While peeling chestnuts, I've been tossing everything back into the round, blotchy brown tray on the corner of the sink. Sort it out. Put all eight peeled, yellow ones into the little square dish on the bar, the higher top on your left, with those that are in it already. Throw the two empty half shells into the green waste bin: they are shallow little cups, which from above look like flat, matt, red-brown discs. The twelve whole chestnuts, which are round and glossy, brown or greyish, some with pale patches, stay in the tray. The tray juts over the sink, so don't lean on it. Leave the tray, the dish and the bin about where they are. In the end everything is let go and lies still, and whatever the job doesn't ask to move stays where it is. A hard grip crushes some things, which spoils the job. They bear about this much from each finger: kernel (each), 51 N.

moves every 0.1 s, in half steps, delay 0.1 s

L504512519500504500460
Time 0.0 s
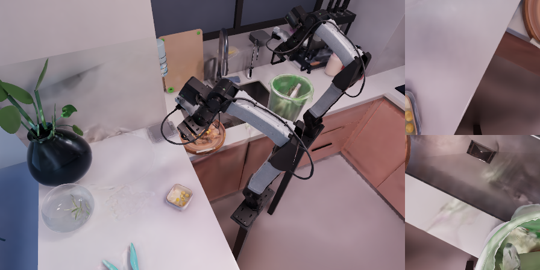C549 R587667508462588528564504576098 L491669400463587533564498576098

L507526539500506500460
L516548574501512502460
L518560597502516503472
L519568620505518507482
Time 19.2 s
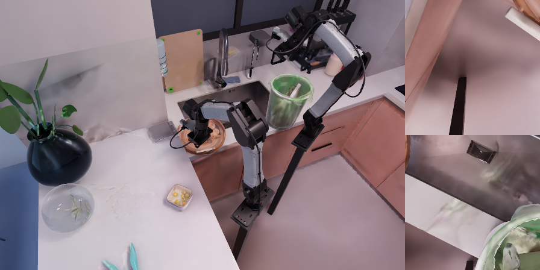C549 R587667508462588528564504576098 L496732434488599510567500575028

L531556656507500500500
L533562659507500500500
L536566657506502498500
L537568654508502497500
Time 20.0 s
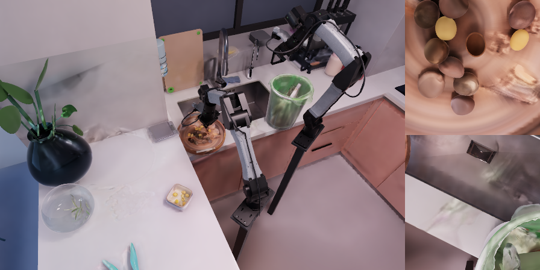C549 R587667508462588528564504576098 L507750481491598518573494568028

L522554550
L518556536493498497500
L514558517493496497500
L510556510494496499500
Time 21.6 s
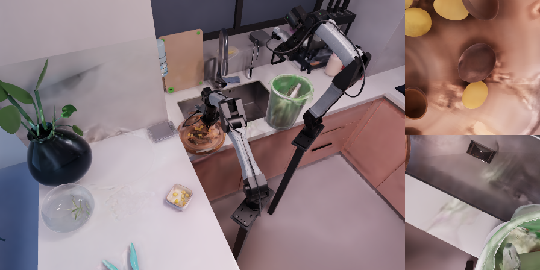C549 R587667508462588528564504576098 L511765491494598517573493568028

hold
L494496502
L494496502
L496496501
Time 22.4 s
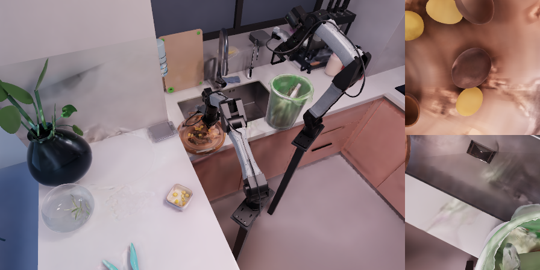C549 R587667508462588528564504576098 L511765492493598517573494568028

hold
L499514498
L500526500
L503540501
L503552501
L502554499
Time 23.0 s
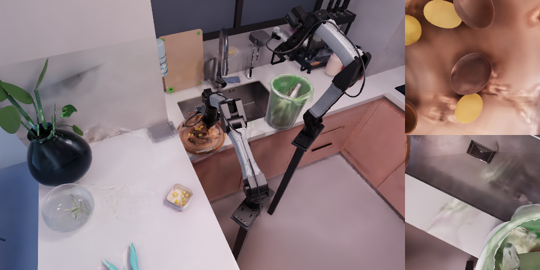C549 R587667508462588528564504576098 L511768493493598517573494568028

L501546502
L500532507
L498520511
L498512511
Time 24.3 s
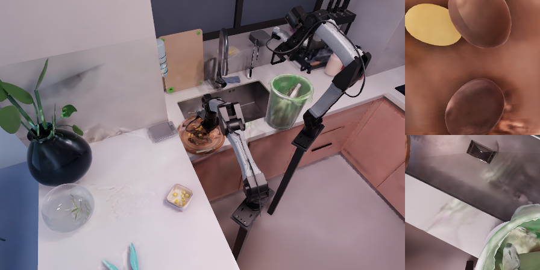C549 R587667508462588528564504576098 L511777493493598516573494568027

L501500502500502500492
L502500499500502500492
L502500499500502500492
L502500499500502500492
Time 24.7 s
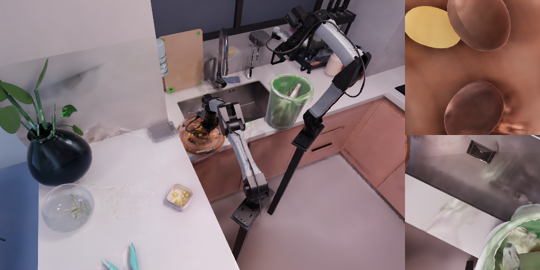C549 R587667508462588528564504576098 L510777493493598517573494568017

L502486499499500498493
L502472499499500498494
L499446498500500500495
L498424497500500500506
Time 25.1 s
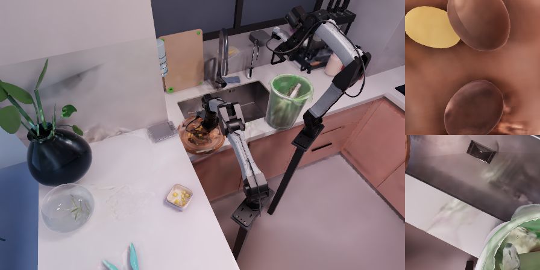C549 R587667508462588528564504576098 L511777493493598516573494568015

L492412488503498501500
L488400482504494502500
L484400472507490503500
L480410467507488503500
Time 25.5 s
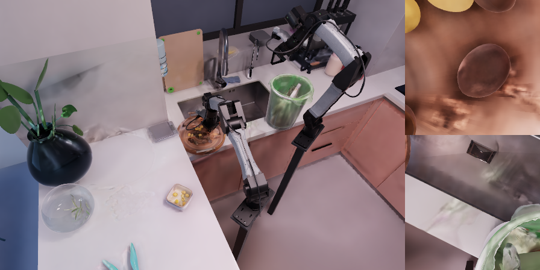C549 R587667508462588528564504576098 L512771490494599514573495568015

L473422453507484503500
L465426444508480504500
L459414426508474504500
L455398417510470508500
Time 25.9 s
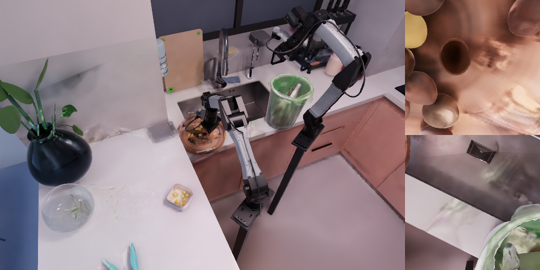C549 R587667508462588528564504576098 L510764480493599511569496572015

L451382400511464509500
L447376386511460509500
L446380375511458509500
L447390365508458509500
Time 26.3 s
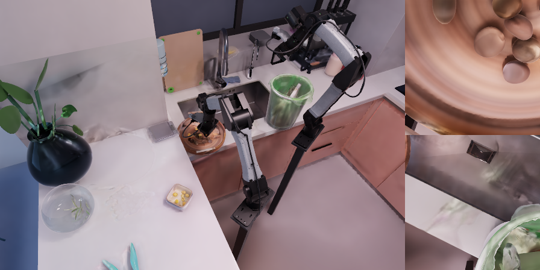C549 R587667508462588528564504576098 L504750462490599511556497583015

L451404357506460508500
L454416350505460507500
L457428341501460504500
L460438334499460503500
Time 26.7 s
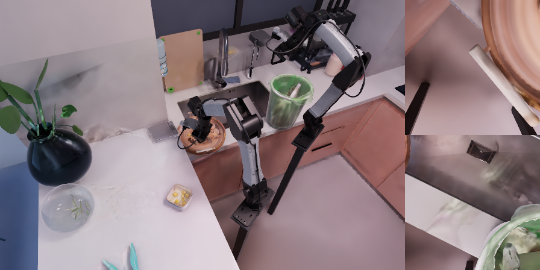C549 R587667508462588528564504576098 L496736440484598511538496592015

L465450331498462504500
L468460328498464504500
L470470327497468502500
L469474330497470502500
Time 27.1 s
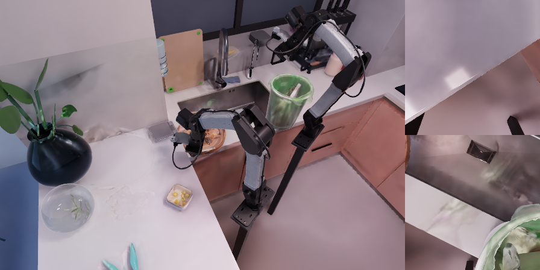C549 R587667508462588528564504576098 L487729413480598507515496599015

L474482344497474502500
L481490358498478501500
L487494385498486501500
L491496405501490502500
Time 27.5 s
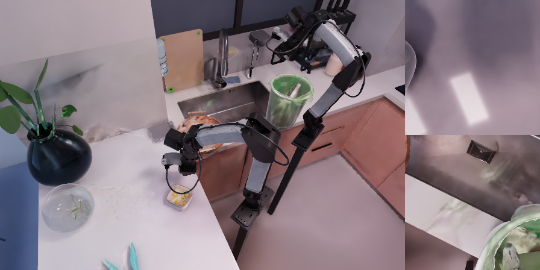C549 R587667508462588528564504576098 L480728387478598501495498600015

L495496428501496502500
L497494442504498502500
L498494455
L497494463505504504500
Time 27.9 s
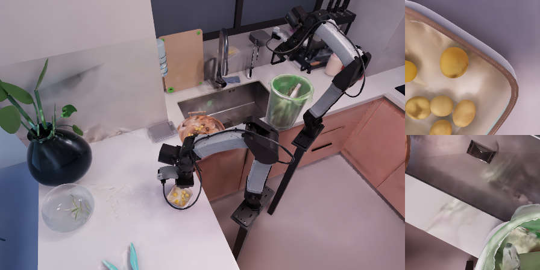C549 R587667508462588528564504576098 L478729374479598499488499599015

L498494472503504505500
L500494478502504503500
L502496482502504503500
L502496484504504502500
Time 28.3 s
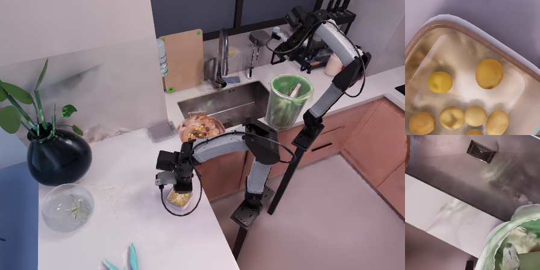C549 R587667508462588528564504576098 L477729369479598498488499599015

L503496491
L502496496
L504496502
L504496502
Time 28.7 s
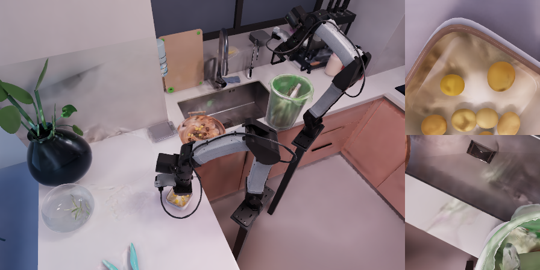C549 R587667508462588528564504576098 L477729367479598499489499599015

L503496501
L503496501
L504496499
L504496499
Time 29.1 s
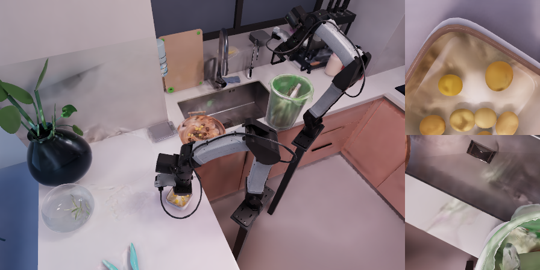C549 R587667508462588528564504576098 L477729368479598500489498599015

L503496501
L500494500
hold
hold
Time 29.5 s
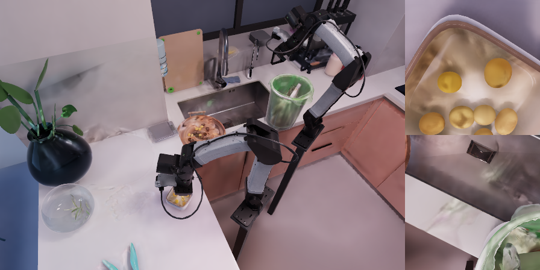C549 R587667508462588528564504576098 L477728368478598501490497599015

hold
hold
L494514502
L488526503
L488540503
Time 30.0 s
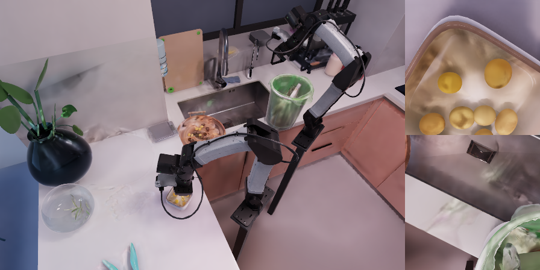C549 R587667508462588528564504576098 L477728368477597501490497599015

L489550505
L493548505
L493540505
L492524503500500500514
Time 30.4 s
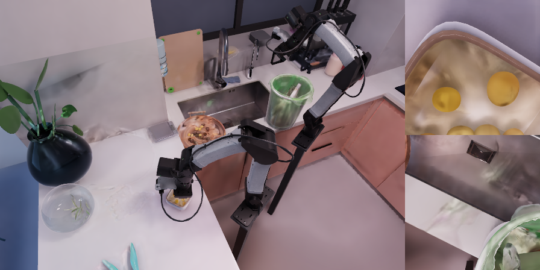C549 R587667508462588528564504576098 L476734368478597501490497599015

L492516503500500500512
L497496502499500498508
L499480503
L505456518
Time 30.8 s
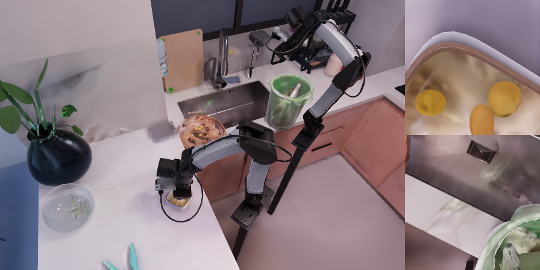C549 R587667508462588528564504576098 L475735368476597501490497599027

L505430533499502498500
L517436582501514502500
L534456622500522500500
L551482647499526496500
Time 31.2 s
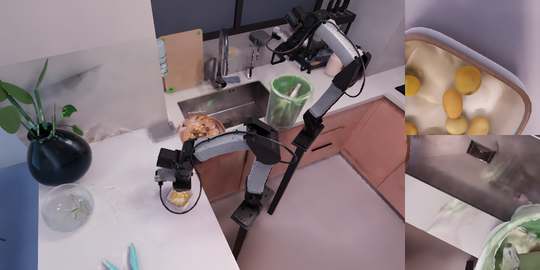C549 R587667508462588528564504576098 L476727376475597503496496600027

L554494650498524494500
L546494645499522498500
L540494647498520501500
L536500649498520501500
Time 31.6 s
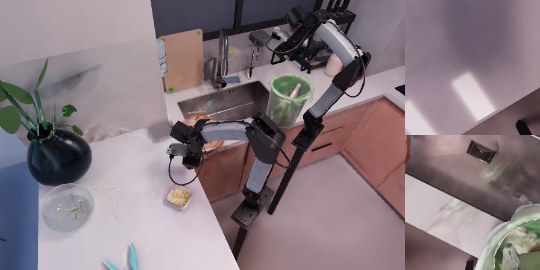C549 R587667508462588528564504576098 L487726401478597510518494598027

L533504652498520501500
L529510652498520501500
L523514654497522502500
L515526654497522502500
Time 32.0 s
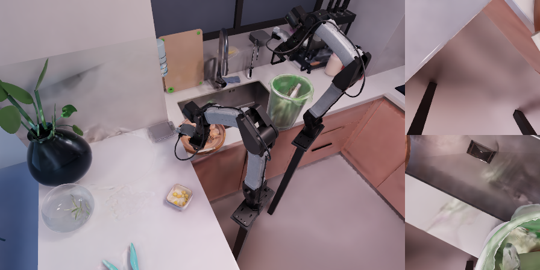C549 R587667508462588528564504576098 L494726427480597514535494593027

L509534656498524504500
L497550652498526504500
L485564648498528504500
L465582637499530503500
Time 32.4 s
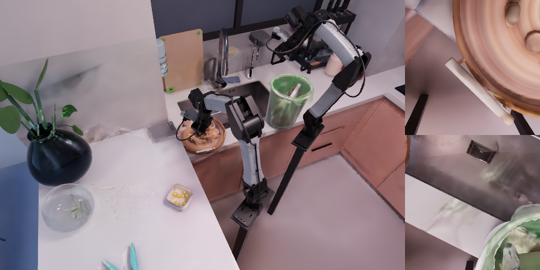C549 R587667508462588528564504576098 L496732452483597517549494587027

L453596626499532503500
L451596606499532503500
L452592593499532503500
L463578574499528503500
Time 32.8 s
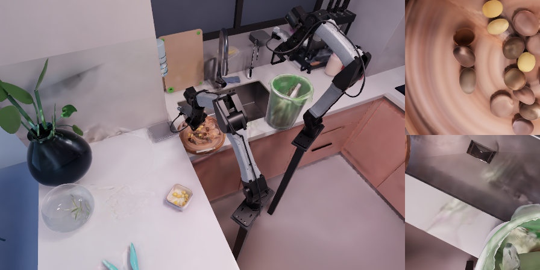C549 R587667508462588528564504576098 L489746471484597520561494579027

L470570562498524501500
L481564540497516499500
L486564526496510498500
L493562512493504497500
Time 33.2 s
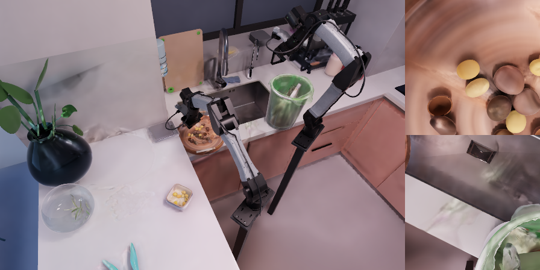C549 R587667508462588528564504576098 L483755482484596523570494571027

L494558509495502496500
L498552504495500496500
L498548501
L498544501
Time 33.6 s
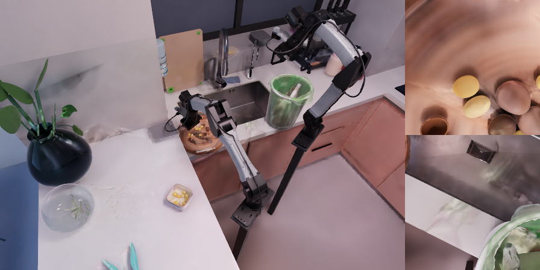C549 R587667508462588528564504576098 L482760484485596523570494571027

L498540504
L499534503
L499530503
L499526503
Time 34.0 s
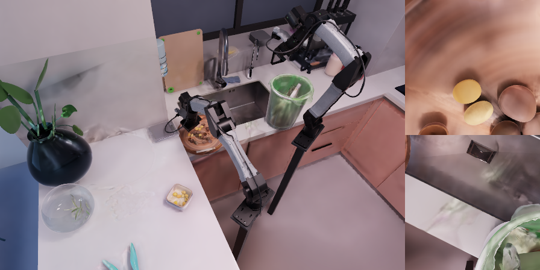C549 R587667508462588528564504576098 L482763484486597522570494571027

L499524503
L499524503
L500526500
L502524499
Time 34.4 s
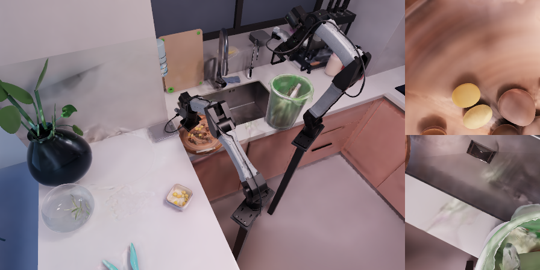C549 R587667508462588528564504576098 L482763484486596522570494571027

L502516496
L500504500
L499496503
L499494503
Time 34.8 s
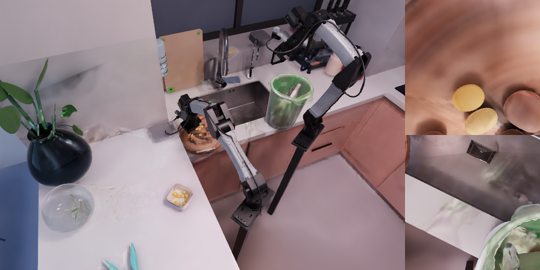C549 R587667508462588528564504576098 L482766484486597521570495571027

L499496503
hold
hold
hold
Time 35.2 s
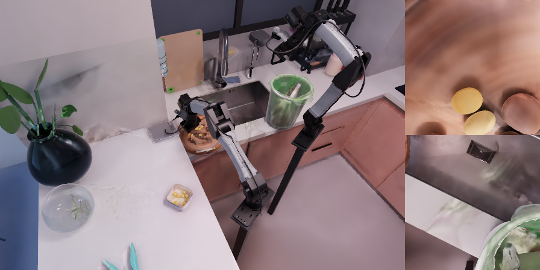C549 R587667508462588528564504576098 L482766484486597521570494571027

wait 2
L499512498497500502500
L497520499496500505500
L496530501496500508500
L496536501494500509500
L492534503496500508500
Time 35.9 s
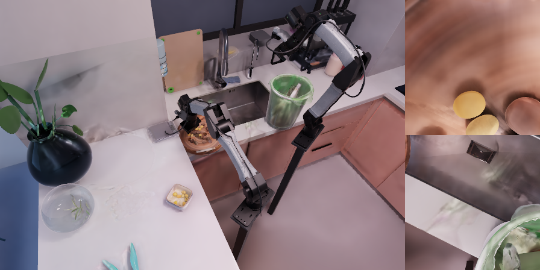C549 R587667508462588528564504576098 L482768484486597520570496571027

L492528506498500508500
L494522509500500507500
L492518510500500507500
L495520511
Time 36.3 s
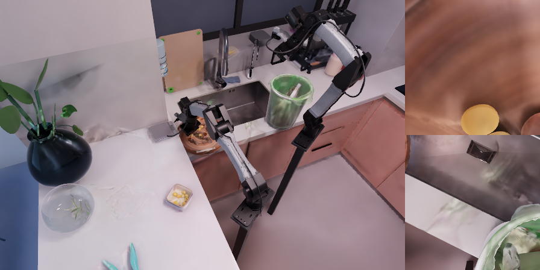C549 R587667508462588528564504576098 L481772484484597519570498571027

L497520509
L497518507
L498516508
L497514509
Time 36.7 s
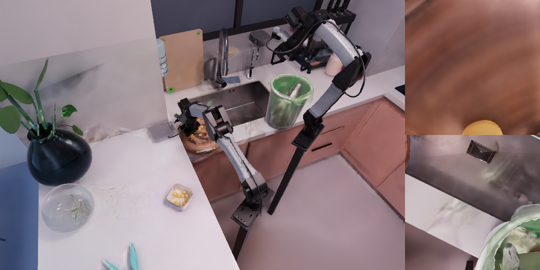C549 R587667508462588528564504576098 L480775484483597519570498571027

L497516509
L499516506
L501514502
L503508501
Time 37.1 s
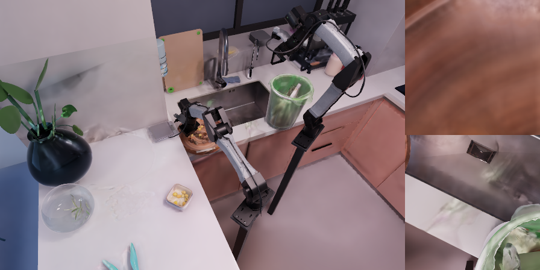C549 R587667508462588528564504576098 L479776486483597520570498571027

L503506501
L503506501498502504495
L502506499497502502495
L503506501497502502492
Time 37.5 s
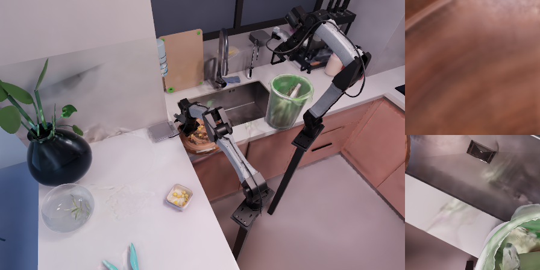C549 R587667508462588528564504576098 L479776486482596519570498572024

L504506499498502501492
L504504499498502501492
L503502498500500500492
L500490500500500500495
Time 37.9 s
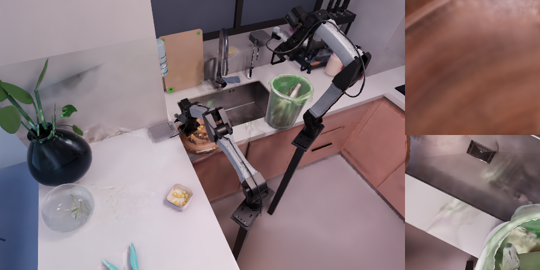C549 R587667508462588528564504576098 L479776486481596519570500571018

L498476501499500498495
L497452502499500498506
L496428505
L501420497502496499500
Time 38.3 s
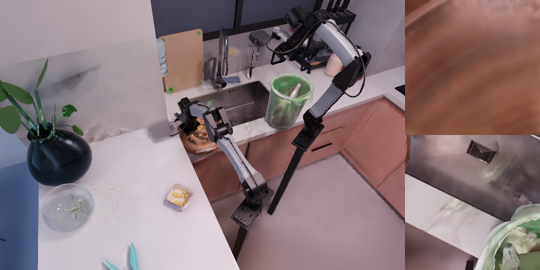C549 R587667508462588528564504576098 L479774486482597518570500571018

L508414487502494499500
L513406479503490501500
L512392482507486503500
L512382482511482505500
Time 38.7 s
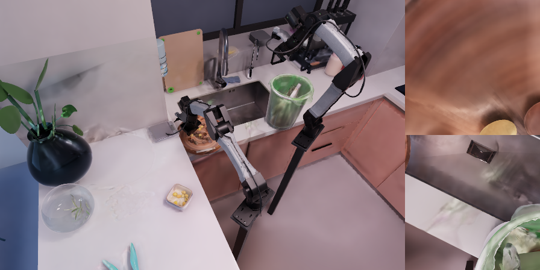C549 R587667508462588528564504576098 L482769482484598514570501572018

L518382476511480505500
L527368458511474505500
L534354443511470505500
L531348418513464505500
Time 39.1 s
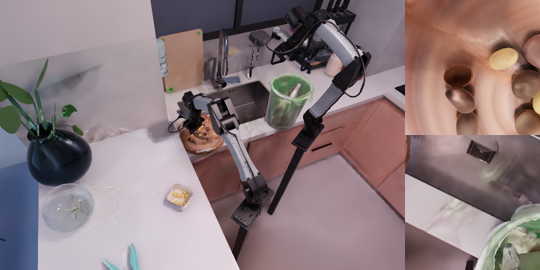C549 R587667508462588528564504576098 L487757474483598511564502577018

L525350401513462505500
L510376377511460505500
L497400364511460505500
L481426344508458504500
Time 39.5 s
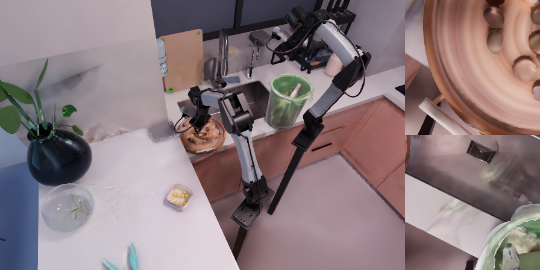C549 R587667508462588528564504576098 L494737458481598511553501585018

L472440338507458503500
L469450340508460504500
L467456346509462506500
L468466343508464504500
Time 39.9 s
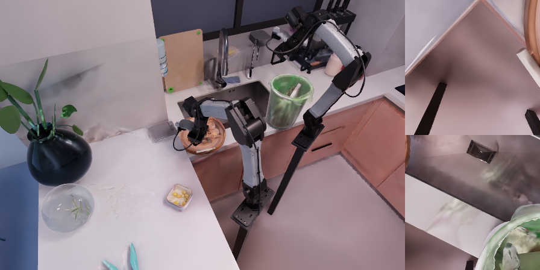C549 R587667508462588528564504576098 L491731430480598506534501594018

L466472344508468504500
L467480346507470503500
L470484349507474503500
L474488365507478503500
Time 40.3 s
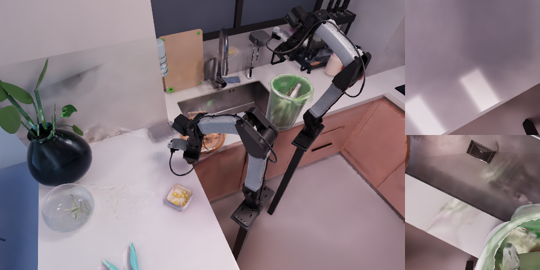C549 R587667508462588528564504576098 L485729403479598502513501599018

L476490379505482504500
L479490405506488505500
L482490420506492505500
L484490438506496505500
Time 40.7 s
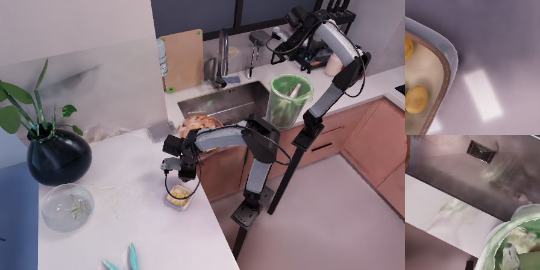C549 R587667508462588528564504576098 L481729382480598498499501600018

L487488449506498505500
L489488459506500505500
L492490467506502505500
L492490474506502505500
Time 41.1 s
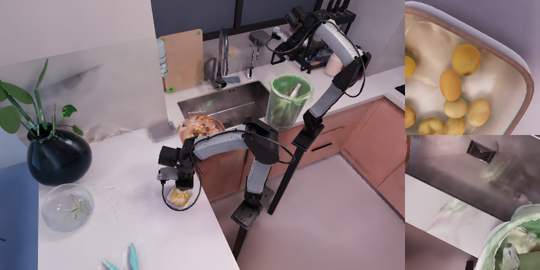C549 R587667508462588528564504576098 L479729373480598498496501600018

L493490478505502507500
L493490483505502507500
L494490485506502505500
L496492491506502505500
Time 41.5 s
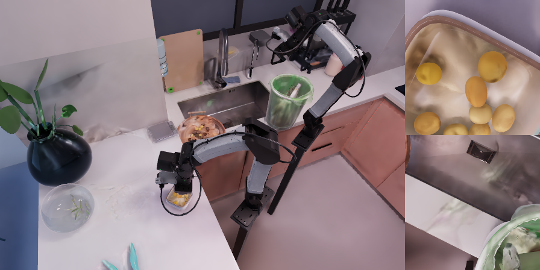C549 R587667508462588528564504576098 L478729369479598498497501600018

L498492497506500505500
L498492501505500504500
L498492501505500504500
L501492502505500504500
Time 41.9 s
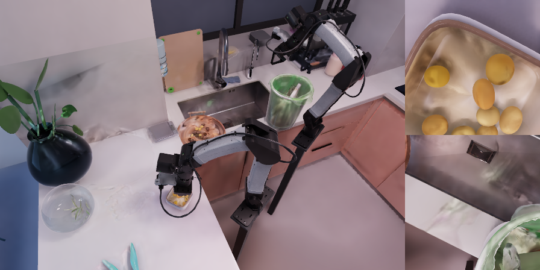C549 R587667508462588528564504576098 L477729368479598499498501600018

L499492503505500504500
L500492500503498505500
L500492500
L499492498
